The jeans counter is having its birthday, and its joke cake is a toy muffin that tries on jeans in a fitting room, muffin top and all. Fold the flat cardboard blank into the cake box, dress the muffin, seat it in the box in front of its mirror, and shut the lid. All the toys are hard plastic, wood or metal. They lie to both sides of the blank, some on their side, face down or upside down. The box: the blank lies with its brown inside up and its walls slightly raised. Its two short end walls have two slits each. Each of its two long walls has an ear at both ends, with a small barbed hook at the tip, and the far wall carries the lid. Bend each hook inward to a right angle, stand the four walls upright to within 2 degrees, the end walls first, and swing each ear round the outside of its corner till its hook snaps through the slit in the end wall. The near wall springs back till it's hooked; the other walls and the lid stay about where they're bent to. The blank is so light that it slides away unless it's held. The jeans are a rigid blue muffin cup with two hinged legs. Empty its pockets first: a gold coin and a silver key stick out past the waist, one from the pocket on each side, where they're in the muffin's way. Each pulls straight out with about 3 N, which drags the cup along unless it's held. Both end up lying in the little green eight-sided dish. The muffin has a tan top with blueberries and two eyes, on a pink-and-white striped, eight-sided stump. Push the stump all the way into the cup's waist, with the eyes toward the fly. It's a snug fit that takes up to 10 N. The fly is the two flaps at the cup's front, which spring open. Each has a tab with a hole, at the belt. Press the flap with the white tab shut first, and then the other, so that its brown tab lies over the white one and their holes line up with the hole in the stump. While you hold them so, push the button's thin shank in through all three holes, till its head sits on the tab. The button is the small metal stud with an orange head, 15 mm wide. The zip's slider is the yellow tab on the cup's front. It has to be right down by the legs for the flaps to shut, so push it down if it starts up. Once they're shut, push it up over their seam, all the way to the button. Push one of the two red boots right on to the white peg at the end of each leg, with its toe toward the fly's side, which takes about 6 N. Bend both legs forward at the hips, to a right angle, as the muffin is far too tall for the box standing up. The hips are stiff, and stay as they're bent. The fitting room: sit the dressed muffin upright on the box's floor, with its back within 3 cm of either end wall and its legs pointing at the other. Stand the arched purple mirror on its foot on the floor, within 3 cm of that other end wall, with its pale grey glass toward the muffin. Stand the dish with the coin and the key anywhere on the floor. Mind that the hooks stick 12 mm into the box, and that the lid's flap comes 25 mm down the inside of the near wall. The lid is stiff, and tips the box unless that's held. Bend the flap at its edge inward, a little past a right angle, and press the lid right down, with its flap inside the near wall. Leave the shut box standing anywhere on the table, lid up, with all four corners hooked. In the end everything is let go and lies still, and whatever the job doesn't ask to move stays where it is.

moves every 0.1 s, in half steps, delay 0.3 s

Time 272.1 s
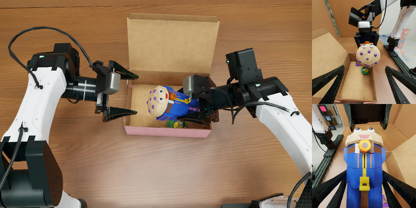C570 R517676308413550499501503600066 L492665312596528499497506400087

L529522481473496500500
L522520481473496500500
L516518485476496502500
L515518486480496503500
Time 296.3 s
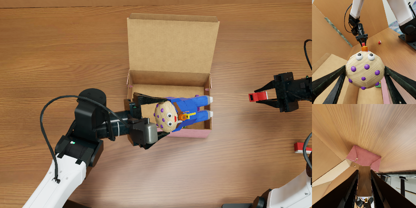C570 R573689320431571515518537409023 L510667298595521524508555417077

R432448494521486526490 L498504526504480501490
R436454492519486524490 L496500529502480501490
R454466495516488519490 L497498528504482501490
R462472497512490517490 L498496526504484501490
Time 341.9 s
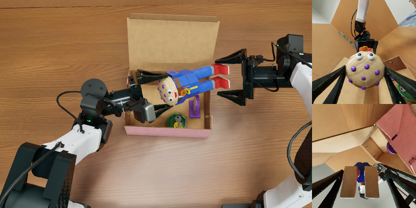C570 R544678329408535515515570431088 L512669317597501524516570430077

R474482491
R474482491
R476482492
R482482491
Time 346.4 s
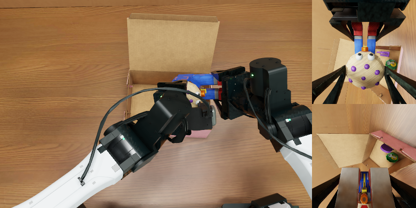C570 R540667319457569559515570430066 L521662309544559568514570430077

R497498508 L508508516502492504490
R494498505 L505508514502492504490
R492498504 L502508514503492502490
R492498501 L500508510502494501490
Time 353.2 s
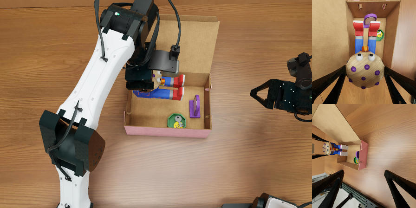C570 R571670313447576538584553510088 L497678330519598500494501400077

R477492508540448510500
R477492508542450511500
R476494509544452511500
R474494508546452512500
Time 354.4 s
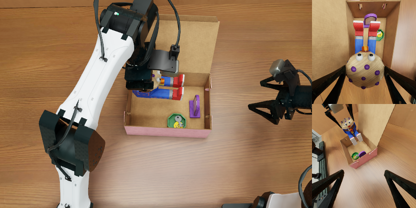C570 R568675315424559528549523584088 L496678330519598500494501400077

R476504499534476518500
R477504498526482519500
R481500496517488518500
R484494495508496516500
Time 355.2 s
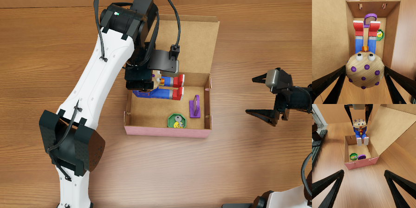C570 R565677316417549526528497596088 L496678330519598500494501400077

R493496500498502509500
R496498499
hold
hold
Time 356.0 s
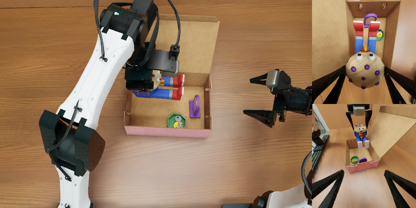C570 R564677315414543527529500596088 L496678330519598500494501400077

hold
R486500502512492494460
R472498507526484489460
R461494506536480485460
R452490504543476482460
R452484501545476483463
R452486501546476485483
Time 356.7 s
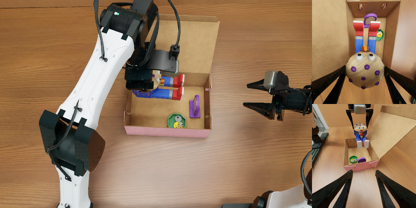C570 R562678317414543527526493596043 L496678330519598500494501400077

R453490500545476486500
R453490500545476486500
R452488501547476487500
R453488503547476487500
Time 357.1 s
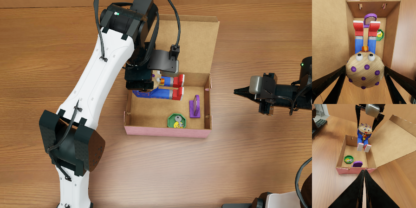C570 R555677319414544527513468594000 L496678330519598500494501400077

R452488501546476489500
R454490501547478490500
R453490500549478491500
R453488500546478492500
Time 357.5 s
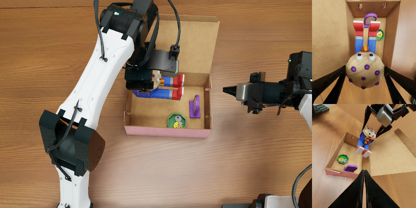C570 R547677321413542527499445583000 L496678330519598500494501400077

R450488500548478493500
R452488501548480493500
R454490498544480495500
R461490499538484496500
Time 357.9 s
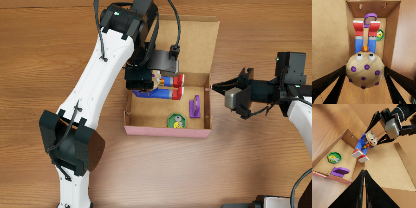C570 R540676322412538528488425565000 L496678330519598500494501400077

R467490498532486497500
R478494496522490497500
R481494496520492497500
R481494498521492498500
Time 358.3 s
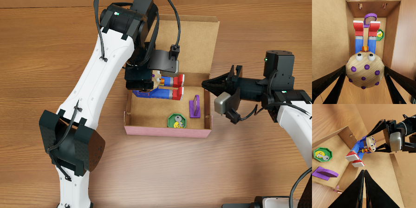C570 R533675324410533528481413545000 L496678330519598500494501400077

R478494499521492498500
R477494498521492498500
R476496499518492499500
R481498498514494498500
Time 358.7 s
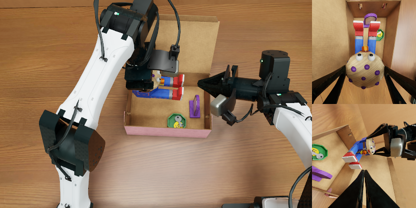C570 R531675324409531528480408535000 L496678330519598500494501400077

R488500499508496499500
R494504498
R494504498
R494502498
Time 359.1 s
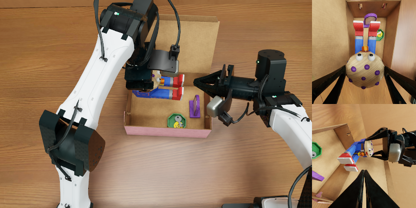C570 R528674324408528527479406526000 L496678330519598500494501400077

R494502498
R496502499
hold
hold
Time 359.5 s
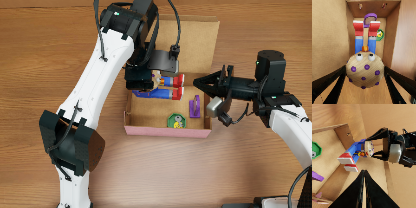C570 R528674324408528527479406525000 L496678330519598500494501400077

hold
hold
hold
R485506504
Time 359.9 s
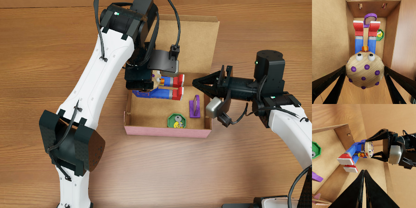C570 R527674324408528527478405524000 L496678330519598500494501400077

R471510506500498500500
R462516507
R463520510494500498500
R463520513492502497500
R465518514494504498500
R479508514496506499500
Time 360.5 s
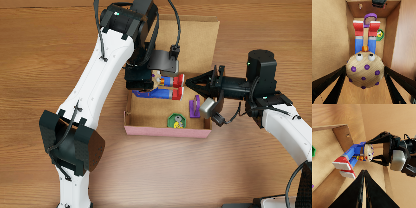C570 R522675324407526524478404519000 L496678330519598500494501400077

R485508514494506498500
R485510514494506498500
R481508516496506499500
R482506517496506499500
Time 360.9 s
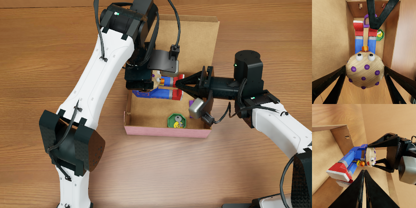C570 R516677325406527522477405519000 L496678330519598500494501400077

R485504516496506499500
R487502518496506499500
R487498518498506499500
R486498519500506500500
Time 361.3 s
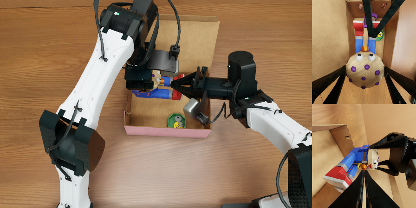C570 R513680325406528522477405520000 L496678330519598500494501400077

R488494519500506500500
R495492516500506500500
R500488517500506500500
R501488516500506500500
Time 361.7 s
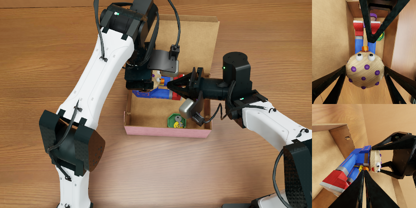C570 R510681326406528521476405521000 L496678330519598500494501400077

R501488516
R501486516
R499486514
R499488512
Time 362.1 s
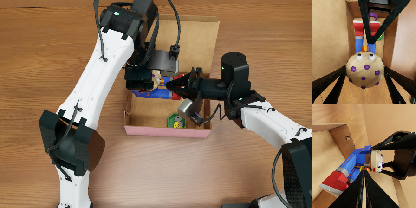C570 R510682326407529522476405522000 L496678330519598500494501400077

R500494507
hold
hold
hold
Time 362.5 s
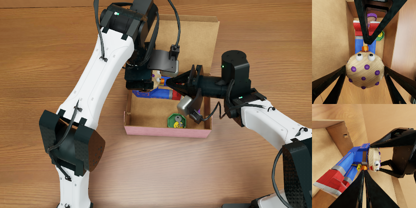C570 R510680327407528524477405522000 L496678330519598500494501400077

hold
R498502503
R495504506499500502500
R494504508
R491504508498500503500
R489500504
R489500502
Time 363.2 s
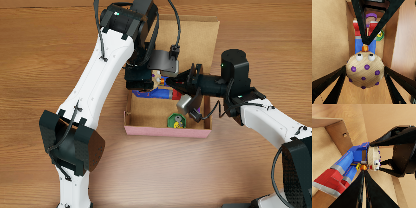C570 R510681328407528524477405523000 L496678330519598500494501400077

R487498500
R486498499
R488498499 L504500498
R491498498 L507500498
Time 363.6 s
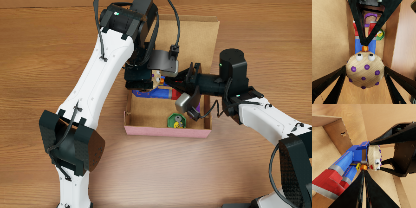C570 R509681329407528524478405524000 L496678330518598501495502400077

R493496500 L508500496
R493496500 L508500496
R494498498 L507500498
R494498498 L507500498
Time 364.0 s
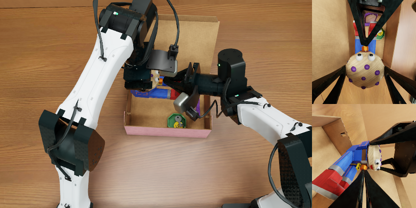C570 R508681330407528524478406525000 L495678330517599501495501400077

R497498498 L507500498
L507500498
L507500498
L507500498
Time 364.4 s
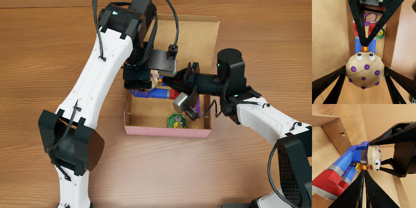C570 R507681330407527524478405524000 L495678330517599500495501400077

L507500498
L507500498
L507500498
L507500498
R514494495 L507500498
R528488493 L506500499
R541482488 L504500498
R551474488 L504498498
R563466482496502505500 L496498502
R577462480487506508500 L486498505504498505490
R588460476474510511500 L480500510505496506490
R593462472468510513500 L481500508507498508490
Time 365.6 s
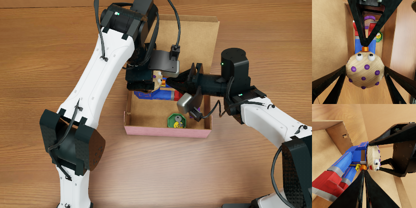C570 R511680328407529523477407527000 L498678329521598498494499400077

R567472477476506512500 L482500507504498508490
R555474483477510510500 L483500502502498507490
R554478485471514509500 L487500500
R561480488466522509500 L492512501499498502490
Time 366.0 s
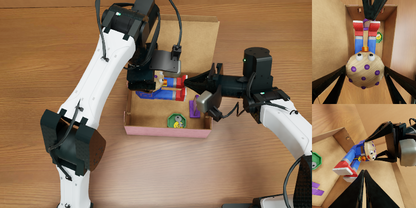C570 R524677326408531524482412543000 L498678329521598499494500400077

R564480495466526509500 L495526504497496498490
R562486494461528509500 L496540505496496495490
R562492494458528509500 L499548504498496493490
R561490495461528509500 L502550497498498493490
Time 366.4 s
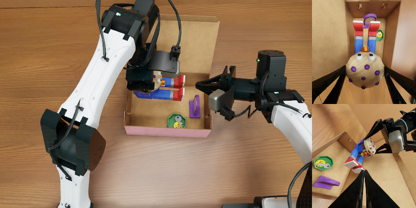C570 R531677323409533525488421560000 L497680330519598499494500400077

R562490497463530510500 L505548494498500493490
R562492497464532508500 L504544491499500494490
R564492495461532509500 L506540492500500493490
R561494495462532507500 L506538492500500493490
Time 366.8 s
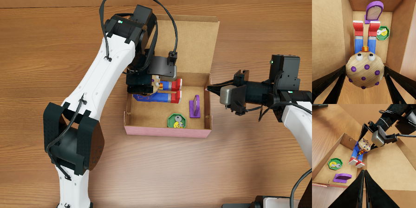C570 R539678322412537529500438579000 L496691331518598498496499400077

R556494499470530507500 L506532492500500493490
R548496499475524506500 L506520495502500491490
R544496498476522505500 L506510495502500491490
R541494498479520504500 L508502496502500491490
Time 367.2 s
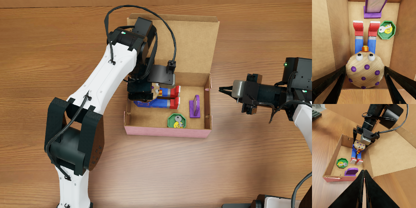C570 R547678321414540533514458589000 L496702330518598498496498400077

R538498499481520506500 L508496496500500493490
R537500497482518504500 L508494499502500494490
R531502498485516504500 L508494499502500494490
R526500499492512501500 L508498499500500493490
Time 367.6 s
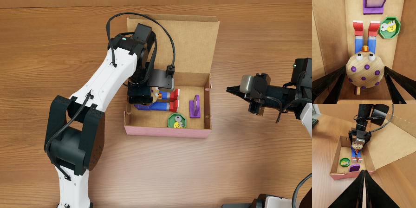C570 R552678321416542535524470592000 L495706330518598498496498400077

R520500500496510502500 L508504496500500493490
R518500499497508500500 L508508496500500493490
R517500498497506500500 L508508496499500494490
R517500498499506502500 L508506496
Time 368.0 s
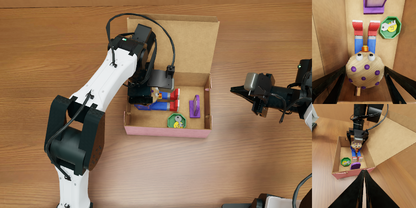C570 R554678320418543536528476593000 L495707330519598498496499400077

R511500498 L508506496
R507500498 L508506496
R501500496 L508506496
L508506496
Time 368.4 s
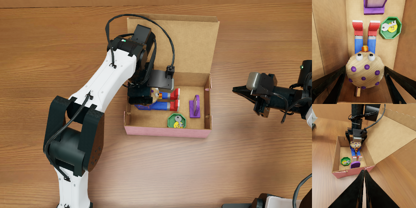C570 R556679321418544538531478592000 L495707330519598499496500400077

R498500496 L508506496
R498500496 L506506495
R498500496 L505504496
R498500496 L504504495
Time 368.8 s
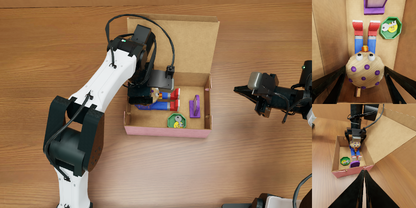C570 R556679321419544538532478592000 L496707330520598499496500400077

R498500496 L504504495
L504504495
L504504495
L501504496
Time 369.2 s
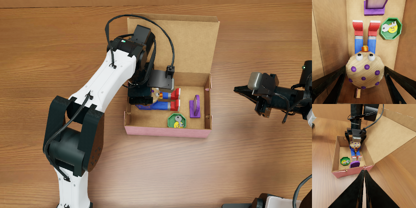C570 R556678321419544539531477592000 L496707330521598499496500400077

L501504496
L501504496
L500504497
L500502497
L500504497
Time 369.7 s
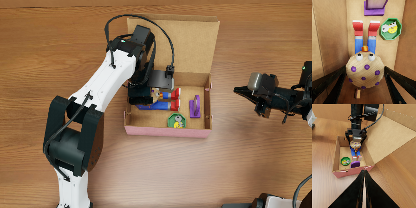C570 R556678320418543538531478592000 L496707330521598499496500400077

L500504497
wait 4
L500508497
L500512497
L500516497
L500520497
L498520499
L500520497
L500520497
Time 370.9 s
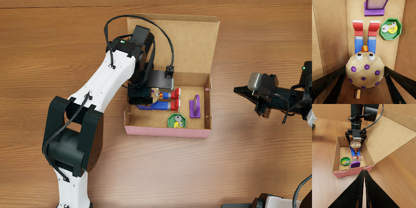C570 R556678320418543538531478592000 L496707330522598500496500400077

L500520497
L498514499
L500510497
L498504499
L498500499
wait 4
L502498501500500500514
L502496504502500501512
L501496506502500501510
L497496510
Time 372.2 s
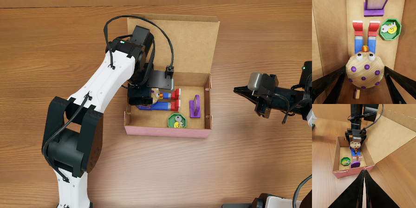C570 R556678320418543538531478592000 L496707330522598499497500400077

L498486513505500504500
L495474514506500505500
L496464515506500505500
L496460515508500503500
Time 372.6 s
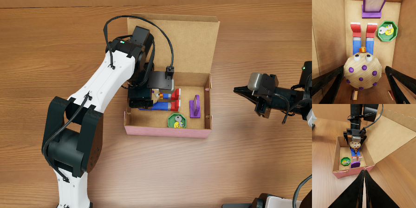C570 R556678320418543538531478592000 L497707329524597497497498400087

L497456518509502504500
L495456516510502503500
L496436519512502504500
L495420516512502504500
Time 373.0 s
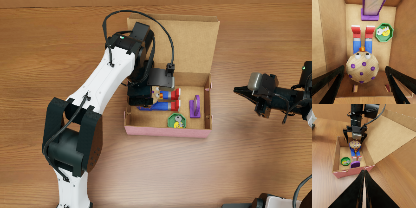C570 R556678320418543538531477592000 L497703328523597495497496400087

L498434523513502502500
L496462522513502502500
L494484515509502504500
L493490512509500504500
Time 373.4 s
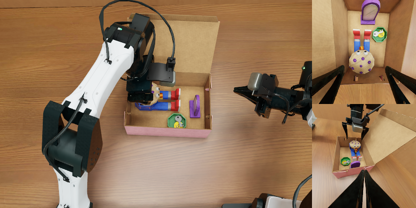C570 R556678320418543538531477592000 L497694328523597495497495400087

L494490515509500504500
L492492514509502504500
L493492512509502504500
L493494510508500506500
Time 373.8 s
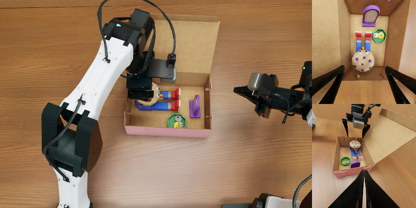C570 R556678320418543538531477592000 L497691329524597495497496400087

L493494510506500505500
L495494506506500502500
L498494506
L499496502
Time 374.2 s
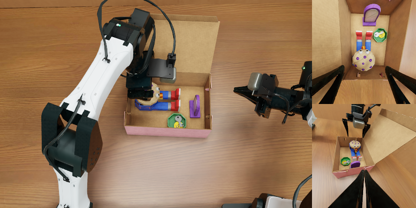C570 R556678320418543538531477592000 L496691329523597496497497400087

L498494499
L500496497
L500496497
L500496497
